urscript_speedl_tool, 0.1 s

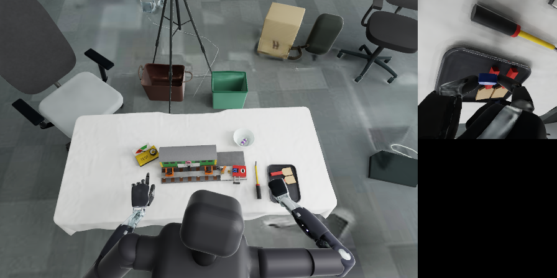R 333 1131 315, 24 90 37, -44 -24 86, 25, tips 17 17 127, 21 73 147, 6 39 86, -11 34 83, -29 33 81. L -252 1035 325, -7 55 83, -16 -83 53, 55, tips -35 -3 127, -37 80 145, -11 34 85, 6 36 82, 22 39 80. Camera 1197, 1 89 46, 100 -2 0

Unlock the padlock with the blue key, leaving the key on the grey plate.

speedl(in_tool([-0.032, -0.017, 0.039, 0.33, -0.55, -0.33]), a=5) # right
rq_move(255) # right
set_thumb([0.000, 0.000, 0.000]) # right
set_index([0.000, 0.000, 0.000]) # right
set_middle([0.000, 0.000, 0.000]) # right
set_ring([0.000, 0.000, 0.000]) # right
set_little([0.000, 0.000, 0.000]) # right
speedl(in_tool([0.000, 0.000, 0.000, 0.00, 0.00, 0.00]), a=5) # left
rq_move(98) # left
set_thumb([0.000, 0.000, 0.000]) # left
set_index([0.000, 0.000, 0.000]) # left
set_middle([0.000, 0.000, 0.000]) # left
set_ring([0.000, 0.000, 0.000]) # left
set_little([0.000, 0.000, 0.000]) # left
